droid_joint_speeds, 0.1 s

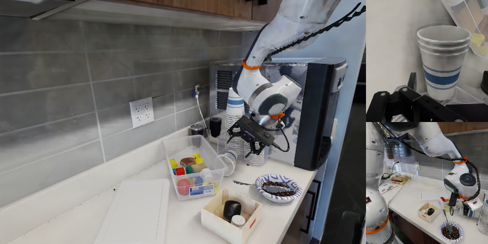R joints -8 17 -18 -134 85 158 -26, 515 -236 107, 50 10 -86, 84 19 51, 88. Camera 100 482 512, 67 -67 -32, -71 -70 -4

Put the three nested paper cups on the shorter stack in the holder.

[-0.06, 0.00, 0.06, 0.00, 0.00, 0.02, 0.00, 0.00]
